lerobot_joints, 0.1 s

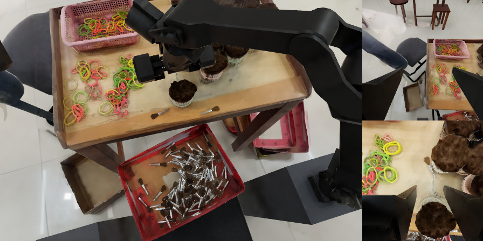R joints 41 123 99 -50 12 38, 381 -27 65, 32 1 -95, 2 -100 -1, 46. L joints 0 71 74 -44 -1 -1, 355 312 290, 76 1 -65, 2 -100 0, 85. Camera 51 42 577, 34 -9 -94, -27 -96 0
{"right_j1.pos": 40.7, "right_j2.pos": 123.4, "right_j3.pos": 98.8, "right_j4.pos": -50.5, "right_j5.pos": 11.6, "right_j6.pos": 38.4, "right_grip.pos": 53, "left_j1.pos": -0.2, "left_j2.pos": 70.6, "left_j3.pos": 74.4, "left_j4.pos": -44.1, "left_j5.pos": -0.7, "left_j6.pos": -0.8, "left_grip.pos": 99}

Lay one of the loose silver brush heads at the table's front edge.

{"right_j1.pos": 40.5, "right_j2.pos": 124.2, "right_j3.pos": 98.5, "right_j4.pos": -49.3, "right_j5.pos": 11.4, "right_j6.pos": 38.0, "right_grip.pos": 53, "left_j1.pos": -0.2, "left_j2.pos": 70.6, "left_j3.pos": 74.4, "left_j4.pos": -44.1, "left_j5.pos": -0.7, "left_j6.pos": -0.8, "left_grip.pos": 100}
